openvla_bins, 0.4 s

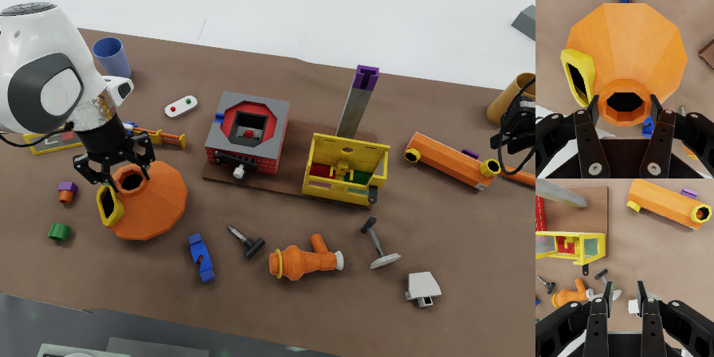R 385 -56 552, -24 33 91, 95 26 16, 31. L -279 6 701, 10 66 75, 90 -38 22, 61. Camera 763, 1 -46 -89

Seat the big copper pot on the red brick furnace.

128 128 128 128 128 128 91 152 86 87 131 109 96 61
